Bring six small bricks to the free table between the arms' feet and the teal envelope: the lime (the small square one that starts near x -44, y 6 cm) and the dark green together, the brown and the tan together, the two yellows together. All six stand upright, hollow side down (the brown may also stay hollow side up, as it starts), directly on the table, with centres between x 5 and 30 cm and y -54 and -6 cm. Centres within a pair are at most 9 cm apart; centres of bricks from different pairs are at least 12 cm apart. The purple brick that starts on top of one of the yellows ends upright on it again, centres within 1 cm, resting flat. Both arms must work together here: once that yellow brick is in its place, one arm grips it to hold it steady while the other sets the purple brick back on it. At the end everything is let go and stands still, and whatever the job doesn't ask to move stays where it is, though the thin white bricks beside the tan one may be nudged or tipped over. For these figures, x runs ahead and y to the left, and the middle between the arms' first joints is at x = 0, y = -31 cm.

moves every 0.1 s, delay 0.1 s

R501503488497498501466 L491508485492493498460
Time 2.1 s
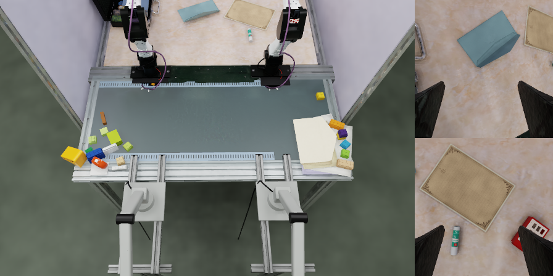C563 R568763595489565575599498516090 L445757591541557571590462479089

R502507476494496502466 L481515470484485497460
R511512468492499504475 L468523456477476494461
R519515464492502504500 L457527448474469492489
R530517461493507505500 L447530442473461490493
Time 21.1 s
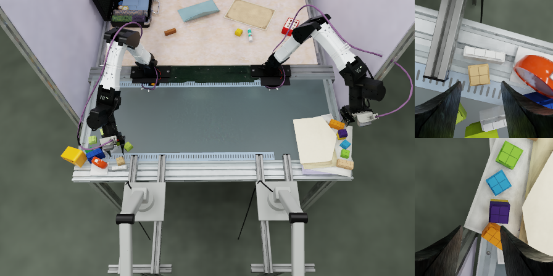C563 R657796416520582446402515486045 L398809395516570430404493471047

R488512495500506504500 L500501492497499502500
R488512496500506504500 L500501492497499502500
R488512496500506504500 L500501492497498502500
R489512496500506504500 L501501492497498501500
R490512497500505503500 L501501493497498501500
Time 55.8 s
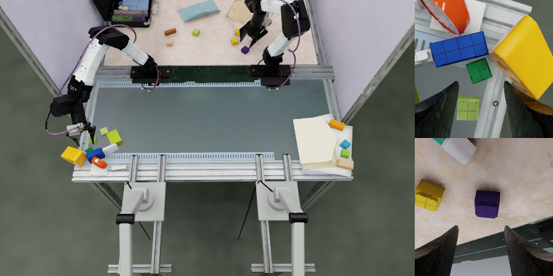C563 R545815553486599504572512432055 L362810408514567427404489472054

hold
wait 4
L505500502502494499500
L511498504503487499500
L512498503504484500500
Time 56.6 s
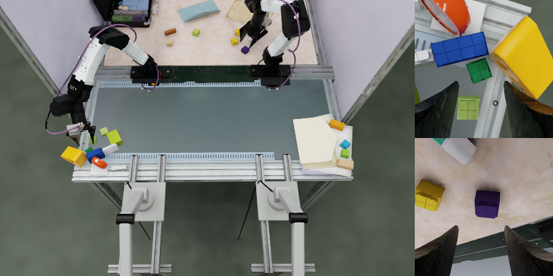C563 R545815553486599504572512432055 L363810408515567428405490471054

L509498500503484501500
L506503498503488501500
L503510498503491500500
L500519499505496500500
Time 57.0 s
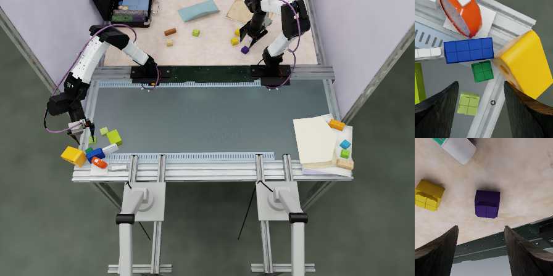C563 R545815553486599504572512432055 L364805408521568430410487459054

L497524501505499500500
L497522501505500500500
L497519501504501500500
L497518501504501500500
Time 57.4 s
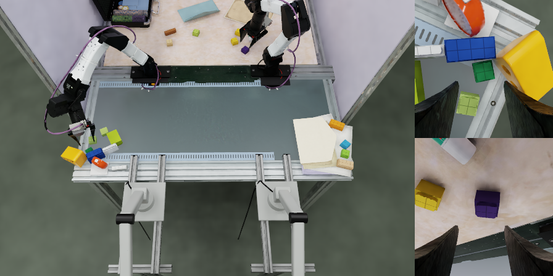C563 R545815553486599504572512432055 L364806408523569431410487458054

L497518501504501500500
L497518501504501500500
L497518501504501500500
L498517501504500499500
L499512501
L499504500
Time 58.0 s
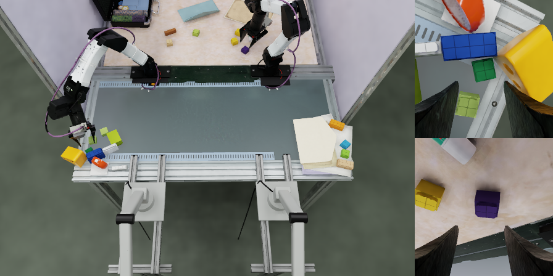C563 R545815553486599504572512432055 L364811408523571433410489458054

L499498499
L499495499
L500495499
L500495499
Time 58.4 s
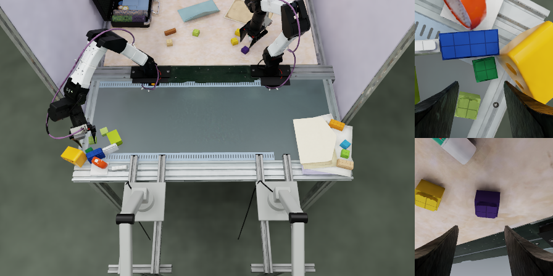C563 R545815553486599504572512432055 L364812408523571434410489457054

L500495499
L499496499
L500497499
L500498500
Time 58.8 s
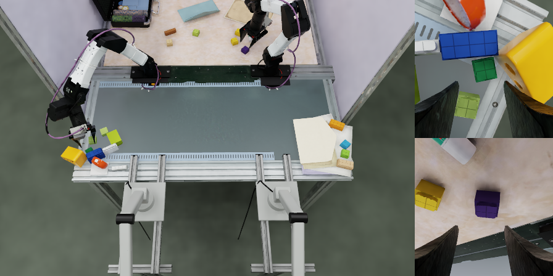C563 R545815553486599504572512432055 L363811408523571434410489457054

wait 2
R501504501498499500500 L499501497498500501500
R501508503497499499500 L497504493
R501514503495499498500 L497512493
R500518503494499497500 L498519494500500500500
R500518502494499497500 L499525495502500499500
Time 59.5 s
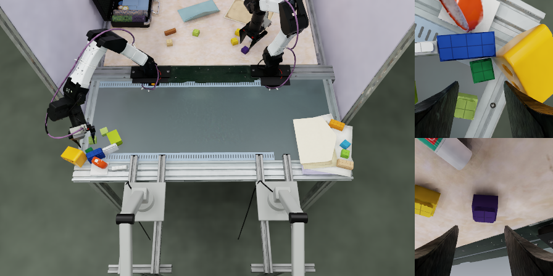C563 R545818553489599499573508432055 L363811407522571433410488457054

R500517501494499498500 L501528498503500498500
R501514500495499498500 L502525499503500498500
R502511499496499498500 L501520498
R502507499 L501514498
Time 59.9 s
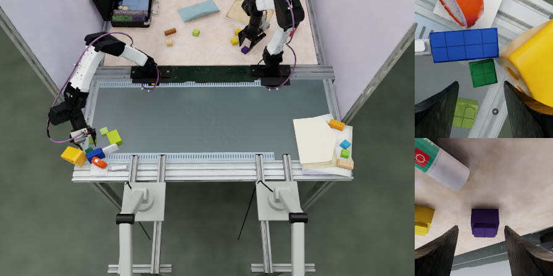C563 R545824553492599492573501432055 L363817407523572435410490457054

R501504499 L501512498
R501501500 L502510499
L502510500
L502511500
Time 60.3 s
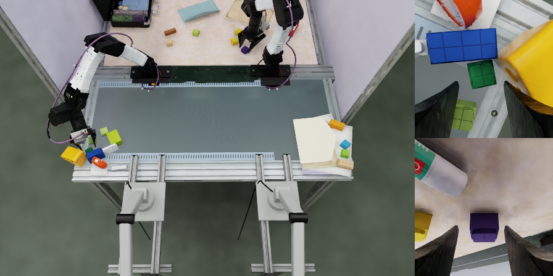C563 R545825553492599491573500432055 L362818406523572434410490457054

L502511500
L503510500
L503509501
L504506502
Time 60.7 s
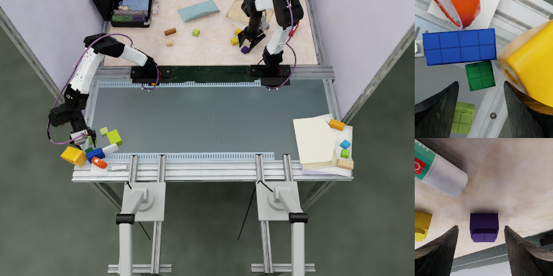C563 R545825553492599491573500432055 L362819406523572434410490457054

L503504502
L502503502
hold
hold
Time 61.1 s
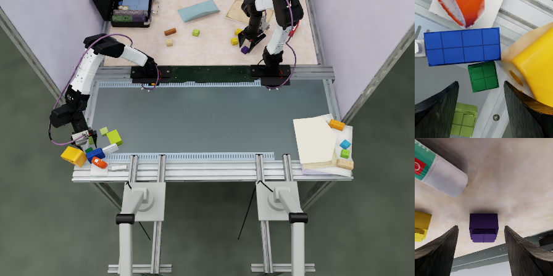C563 R545825553492599491574500432055 L363820406523572435410490457054

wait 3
R500500500499500500464 L500500500500500499465
R500500500500500500464 L500500500500500499465
R500500500500500500473 L500500500500500499474
R500499500500500500488 L500499500500500499489
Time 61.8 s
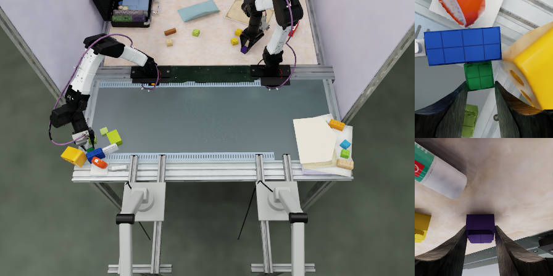C563 R545825553492599491574499432032 L363820406523572435410490457032

R500499500500500500488 L500499500500500499489
R500499500500500500488 L500499500500500499489
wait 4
R498484487492499500490 L506489510504504497490
R496469473484499499490 L512479520508508496490
R488455482485499499490 L520465535512513495490
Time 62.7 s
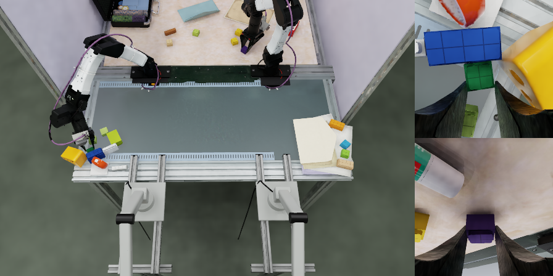C563 R545824552493599488574497432032 L363820407524572435410491458032

R481449495489500500490 L526451548515517495490
R475454517497502500490 L527440564514521496490
R473463532503504499490 L525437576514524497490
R471475539506505500490 L525450588515527494490
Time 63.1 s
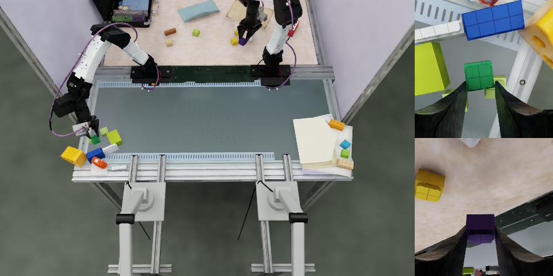C563 R540810555493599484575494434032 L371808420520579442405502470032

R469484541509505502490 L524464595516529491490
R476491532507505502490 L521480600518532488490
R481494525506504501490 L520489602518534486490
R491500514502504500490 L520495601518537486490
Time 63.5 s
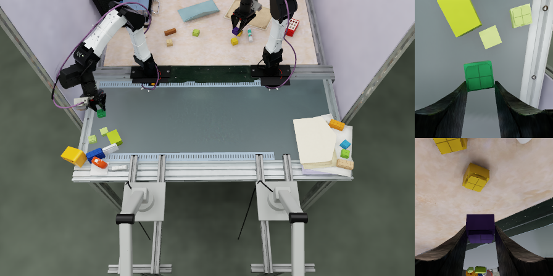C563 R533805566492599490573500432032 L378795446512584447401512497032

R499505507500504499490 L520497600517539486490
R501506502499504499490 L520501599517542486490
R500505502500503499490 L520504597516545487490
R500505501500503499490 L521508595516548488490
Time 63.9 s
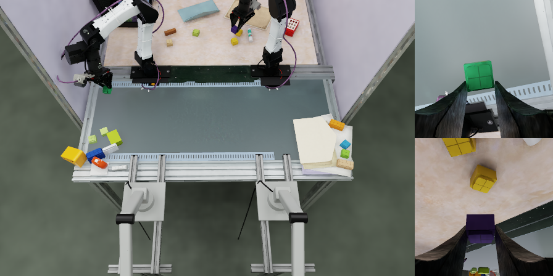C563 R532805568492599491573500431032 L384792475504589455410523538032

R500505501 L523510593516550488490
R500505501 L524511587516551490490
R500505501 L525512583516552491490
R500504501 L527513577515552492490
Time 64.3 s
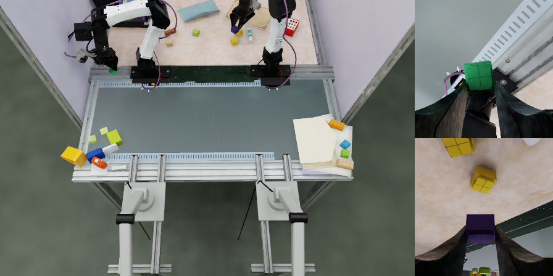C563 R532805568492599491572499431032 L390793502492594467446524581032

R499503501 L527513574515552493490
R499502501 L525512574515553496490
L522511575516552498490
L528510574517551498490
